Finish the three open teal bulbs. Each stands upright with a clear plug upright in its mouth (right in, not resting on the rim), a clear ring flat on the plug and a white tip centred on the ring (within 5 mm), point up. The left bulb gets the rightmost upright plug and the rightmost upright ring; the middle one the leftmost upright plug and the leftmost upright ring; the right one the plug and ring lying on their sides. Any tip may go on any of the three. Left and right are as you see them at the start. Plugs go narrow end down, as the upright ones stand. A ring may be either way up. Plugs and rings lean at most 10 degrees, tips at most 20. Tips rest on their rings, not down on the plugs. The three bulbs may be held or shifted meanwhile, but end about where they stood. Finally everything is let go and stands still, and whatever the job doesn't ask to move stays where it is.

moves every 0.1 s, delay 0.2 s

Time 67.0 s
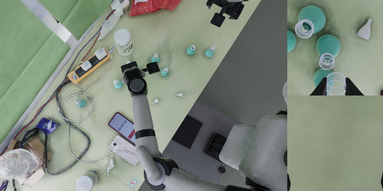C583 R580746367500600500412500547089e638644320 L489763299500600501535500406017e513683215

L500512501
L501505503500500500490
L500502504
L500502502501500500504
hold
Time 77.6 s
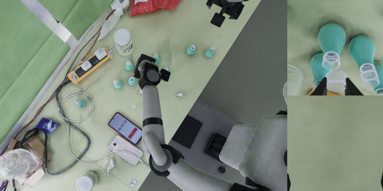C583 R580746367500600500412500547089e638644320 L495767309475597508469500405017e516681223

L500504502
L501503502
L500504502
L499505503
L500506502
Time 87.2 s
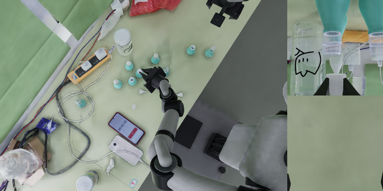C583 R580746367500600500412500547089e638644320 L496764308435556552438499422013e516676218

L500504502
L499504503
L499505502
L499505503
L499505503
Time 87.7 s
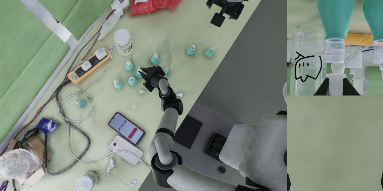C583 R580746367500600500412500547089e638644320 L495766309435555552438500422013e517679219

L500503501
L501502500
hold
hold
L501500500500500500519
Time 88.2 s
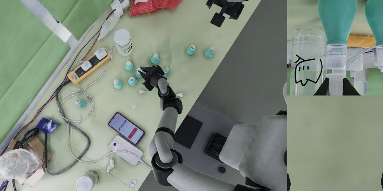C583 R580746367500600500412500547089e638644320 L495767310435555552438500422013e517680219

L501500500500500500519
L501500500500500500513
L501501499
L500500499
hold
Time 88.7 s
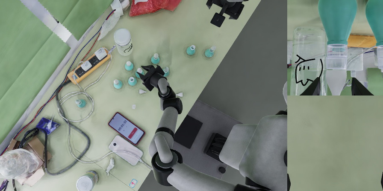C583 R580746367500600500412500547089e638644320 L495767310435555552438500422030e517680219

hold
L505494493
L511488486
L520486479495497494500
L521486475491493488500
L523494479485489479500
L521503481482487474500
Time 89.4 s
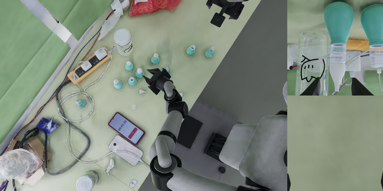C583 R580746367500600500412500547089e638644320 L503765305438562548439501420030e516676216

L520507483482486471500
L521510481483486469500
L522509483485486468500
L520513479486486467500
L521513479488486466500
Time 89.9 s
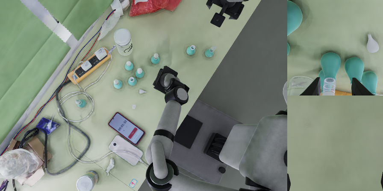C583 R580746367500600500412500547089e638644320 L515765297471595515459502409030e513672213

L522512481489485466500
L523511481491485465500
L524511482492486464500
L522512481494486465500
L523512482496486465500
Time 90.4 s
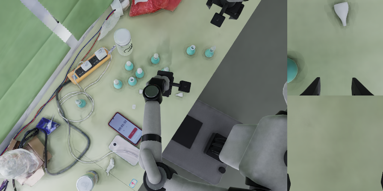C583 R580746367500600500412500547089e638644320 L527769289530595497483502401030e513682210

L523514485498489470500
L521519488499491476500
L518519496500495487500
L513518501499498495500
L509509505
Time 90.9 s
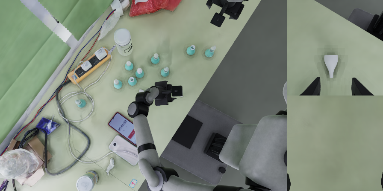C583 R580746367500600500412500547089e638644320 L536777282572569503504500400030e515697206

L504503505
L500501502
L498501501
L498500501
L498499501
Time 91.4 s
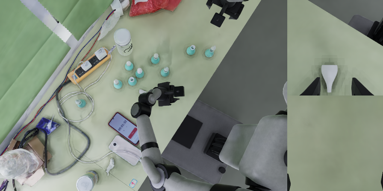C583 R580746367500600500412500547089e638644320 L540781283574567502504499400030e517701207

L499499502
hold
L503505502
L505510503
L507512503
L506507502
L505505502
L504505502
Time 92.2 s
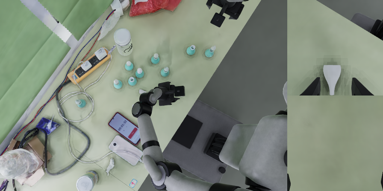C583 R580746367500600500412500547089e638644320 L541784284574568503504500400031e518703209

L504506502
L504506502
L504505502
L504505502
L504505501
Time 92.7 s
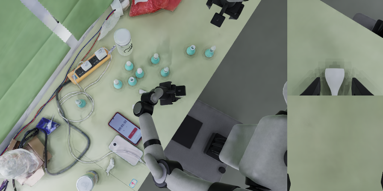C583 R580746367500600500412500547089e638644320 L542786285574568503504500400031e519704210

L503504501
L502502500
hold
hold
hold
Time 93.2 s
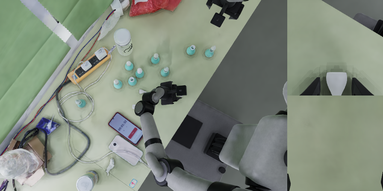C583 R580746367500600500412500547089e638644320 L543788285574568503504500400031e520705211

L500500500501500500478
L500500500500500500478
L500500500500500500488
hold
hold
hold
